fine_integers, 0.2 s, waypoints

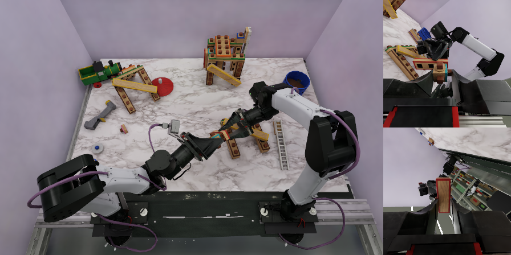R 231 -69 191, -29 87 -39, -71 -47 -52, 31. L 196 -34 215, 67 -73 16, -46 -23 86, 43. Camera -107 49 848, 48 -1 -88, -1 -100 0
23065,-6902,19133,-19636,6508,8253,3111,19567,-3431,21466,14803,1691,10360,4283

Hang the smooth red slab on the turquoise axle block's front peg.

23250,-6982,18861,-19720,6491,8121,0,19249,-3758,22152,14538,1563,10264,0
